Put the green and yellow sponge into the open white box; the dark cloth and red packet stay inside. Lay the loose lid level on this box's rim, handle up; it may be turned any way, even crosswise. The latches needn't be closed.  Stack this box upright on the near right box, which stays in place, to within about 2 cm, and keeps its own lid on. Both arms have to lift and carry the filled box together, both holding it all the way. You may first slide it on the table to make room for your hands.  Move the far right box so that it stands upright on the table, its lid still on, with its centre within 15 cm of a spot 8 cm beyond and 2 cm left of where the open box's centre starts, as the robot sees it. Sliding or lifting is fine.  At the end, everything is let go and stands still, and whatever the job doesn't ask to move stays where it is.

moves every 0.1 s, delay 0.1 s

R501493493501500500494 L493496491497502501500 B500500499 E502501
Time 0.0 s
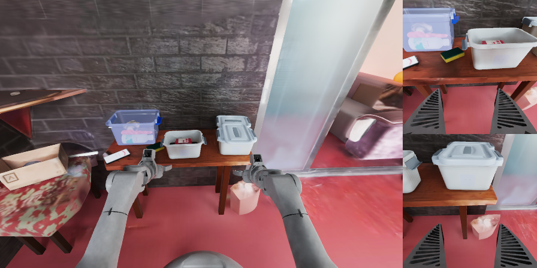C532 R559661411501565576600498500119e548602262 L442655413499562579600501501119e431601264 E500533

R501486486502500500494 L485493482495505501500
R502476473503500500480 L472487469491509502500
R503469464503499501485 L463486458487511503500
R503473467503499501485 L464486462489509504500
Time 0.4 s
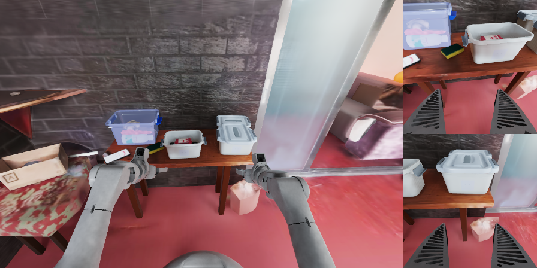C532 R559650403500561579600499500095e549603255 L434651401507571570599502489119e421597263 E500533

R505481473502500500493 L471487472492507504500
R503483476501500500488 L477489476493507502500
R504482477502500500492 L476489477493507502500
R504474470503500501479 L468485467490509503500
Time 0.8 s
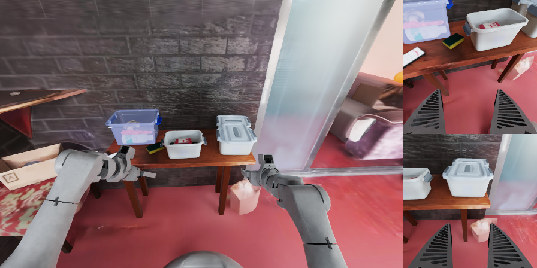C532 R560643395500559581600499501081e550604245 L426647392511577563598502480119e405589263 E500533

R504466462504500501484 L455483456486511506500e419407496
R504464459504500501478 L442480446483513507500e425393496
R504467460503499501486 L433474442482514508500e439384495
R504476469502499500487 L442476456487511507500e462404495
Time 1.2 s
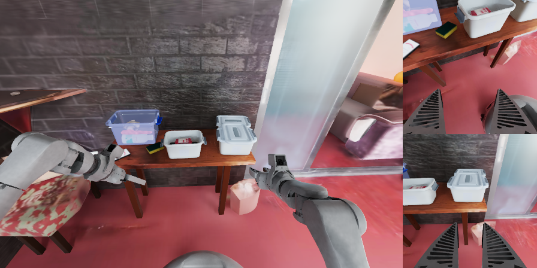C532 R561628381499553585600500501049e550603232 L417642378519586548593499465119e384566262 E500533

R503484478502500500500 L457483471492507506500e482434496
R502494488 L480493486496503503500
R501499495 L494498495
hold
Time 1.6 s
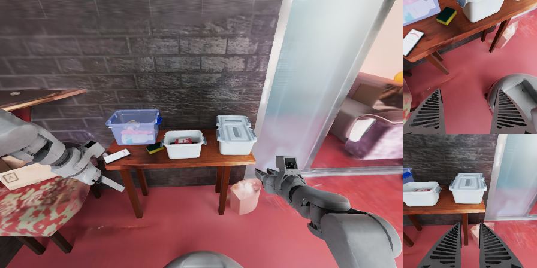C532 R562623374499551586600500501040e551601225 L404637368517591537590501457119e375542260 E500533

hold
hold
B505499499
B510499499
B514498499
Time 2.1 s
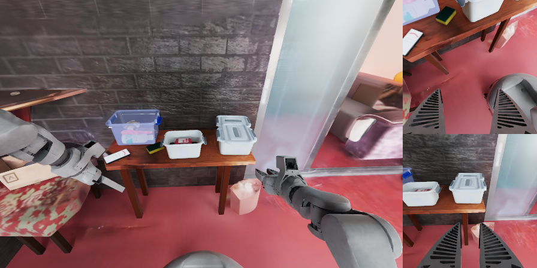C532 R562623374499551586600500501040e551601225 L404637368517591537590501457119e375542261 E500533

B518498499
B520498499
B521497500
B522497500
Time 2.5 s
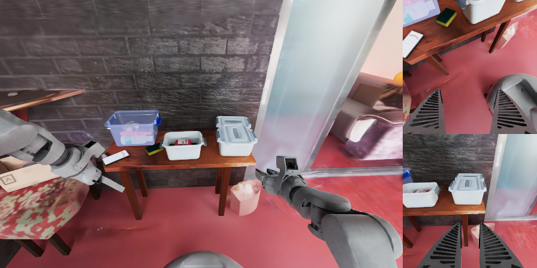C533 R565625373498551586600500502040e555604224 L408639366517591537590501457119e379545259 E500533

B522496500
B522496500
B522496499
B522497499
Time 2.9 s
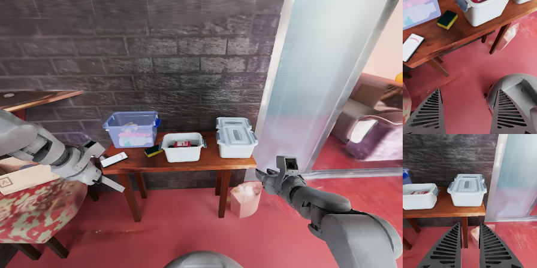C533 R567626376498551586600500502040e557604226 L409640369517591537590501457119e381545261 E500533

B521497499
B521497499
B521496499
B521496500
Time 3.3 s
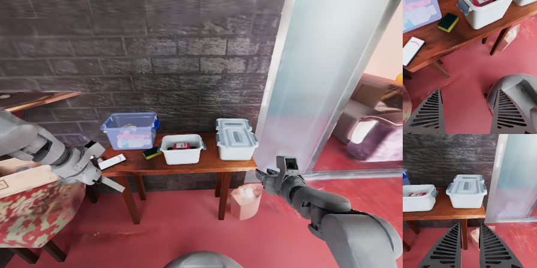C532 R566623375497551586600500503040e557602225 L408638367517591537591501458119e381543259 E500533

B522496500
B522496499
B522497499
B522497499
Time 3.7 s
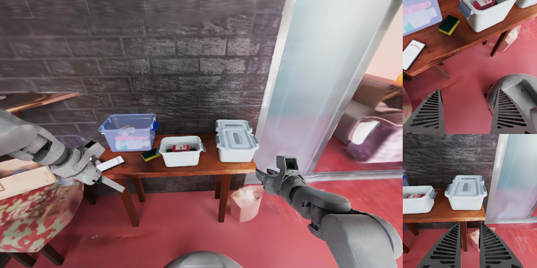C532 R564622376498551586600500502040e554601226 L406637369517591537590501457119e378542261 E500533

B522497500
B522496500
B521496499
B521496499
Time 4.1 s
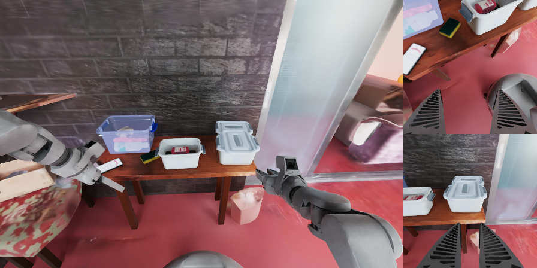C533 R562623373498551586600500503040e553602223 L404638365517591537591501458119e377543257 E500533

B521496500
B521497500
B522497499
B522497499
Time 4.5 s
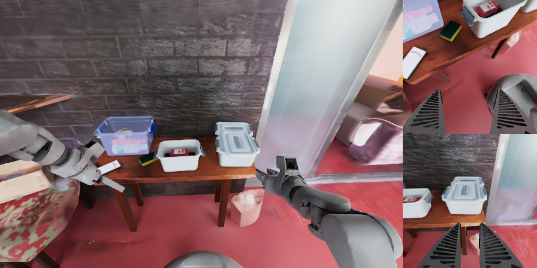C532 R565625375498551586600500502040e556604225 L408639366517591537591501458119e380544259 E500533

B522496499
B522496499
B522496500
B522496500
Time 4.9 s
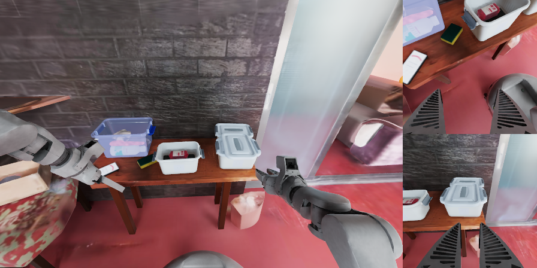C532 R564622376498551586600500502040e555601227 L407637368517591537591501458119e379542261 E500533

B522497499
B521497499
B521497500
B521496499
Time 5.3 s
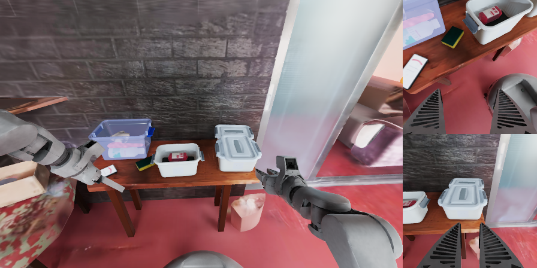C533 R568624376499551586600500501040e557603226 L410638369517591537590501457119e381543262 E500533

B521496499
B522496499
B522496500
B522497500
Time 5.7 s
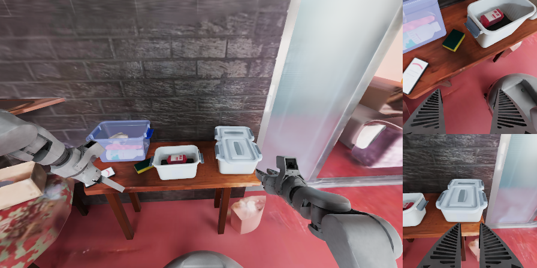C533 R570621375498551586600500502040e560600225 L412636367517591537590501457119e385541260 E500533

B522497499
B522497499
B522496500
B521496499
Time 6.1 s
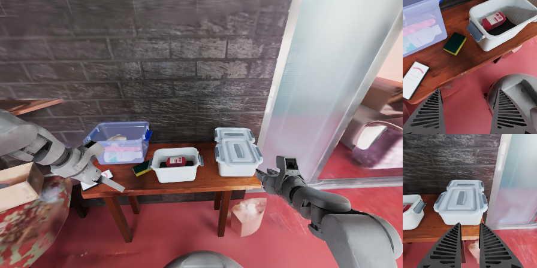C533 R565626375497551586600500504040e558605224 L408640364516591537591501459119e382546257 E500533

B521496499
B521496499
B521496500
B522497500
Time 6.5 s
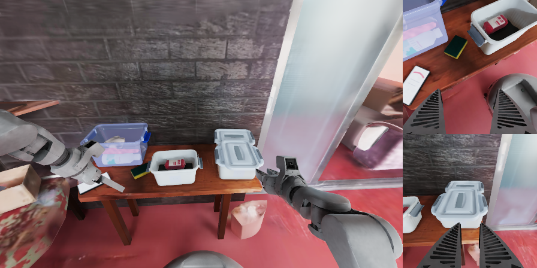C532 R570622373498551586600500503040e560601223 L412636364517591537591501458119e385542257 E500533

B522497499
B522497499
B522497500
B522496500
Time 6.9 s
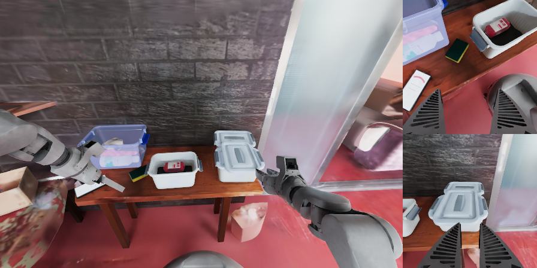C533 R563625373499551586600500501040e552604223 L405639366517591537590501457119e377544259 E500533

B522496499
B522496499
B521496499
B521496499
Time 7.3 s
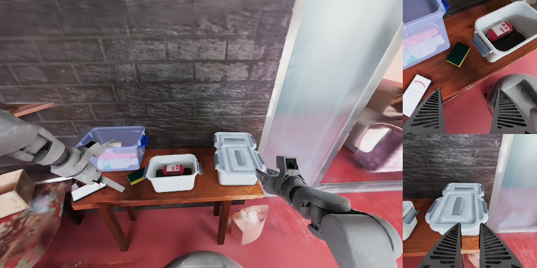C532 R564623376498551586600500502040e555602226 L406638368517591537591501458119e379543260 E500533

B521497500
B521497500
B522497499
B522496499
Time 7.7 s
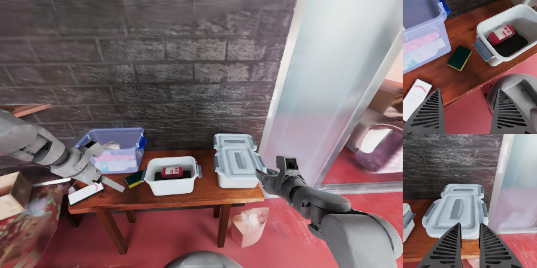C533 R565625373498551586600500502040e555604223 L407640366517591537590501457119e379545259 E500533

B522496499
B522496500
B522496500
B522497499
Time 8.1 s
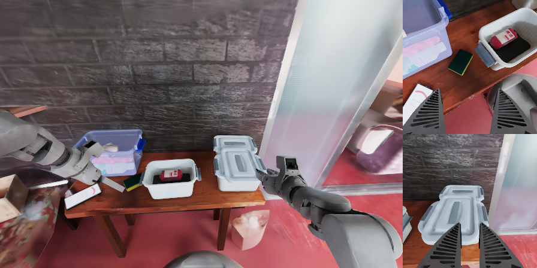C533 R571623374498551586600500502040e561602224 L413638366517591537591501458119e385543258 E500533

B522497499
B522497499
B521496500
B521496500
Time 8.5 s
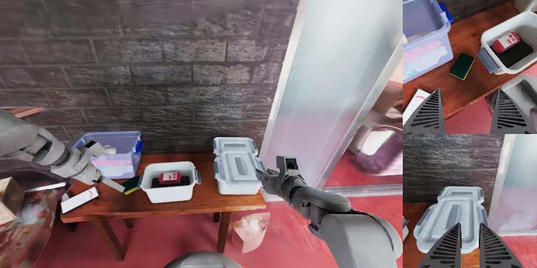C532 R563622377498551586600500502040e553601227 L405637369517591537590501457119e378542262 E500533

B521496499
B521496499
B522497499
B522497500
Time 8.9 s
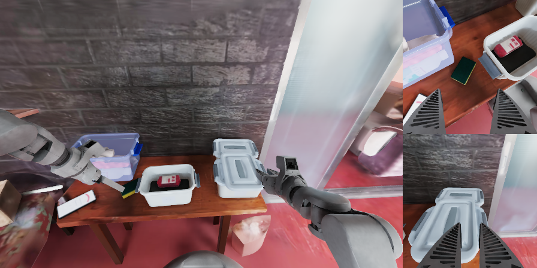C533 R567626374498551586600500502040e556605224 L409640367517591537590501457119e381546259 E500533

B522497500
B522497499
B522496499
B521496500
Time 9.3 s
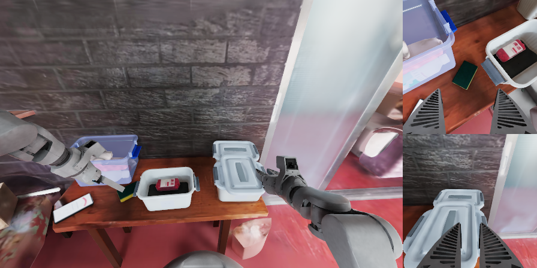C533 R566625375498551586600500502040e556604225 L408639368517591537590501457119e380544260 E500533

B521496499
B521496499
B522496500
B522497500
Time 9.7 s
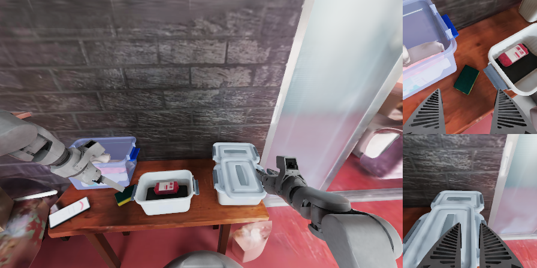C533 R566626374498551586600500502040e556605224 L409640367517591537590501457119e381546259 E500533

B522497500
B522497499
B522496499
B517497499
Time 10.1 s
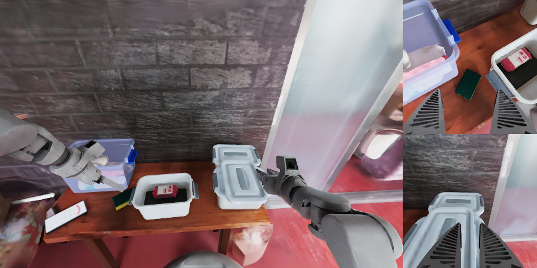C532 R563623376498551586600500502040e554601226 L405637367517591537591501458119e378542260 E500533

B512497500
B507498500
hold
hold
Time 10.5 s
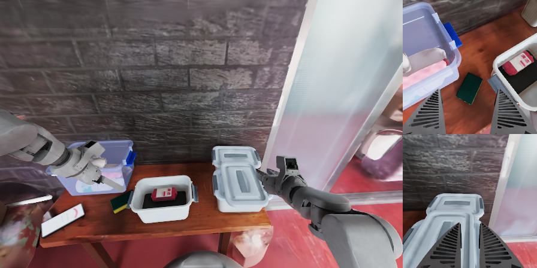C532 R565618373497551586600500503040e557597223 L408632363516591537591501459119e381537256 E500533

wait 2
R500502501499500500500 L500509501500505500493
R500505501 L501517502500509500493
R501510502498500500494 L497527505501515501485
R501513502497500500494 L498534508501520501489
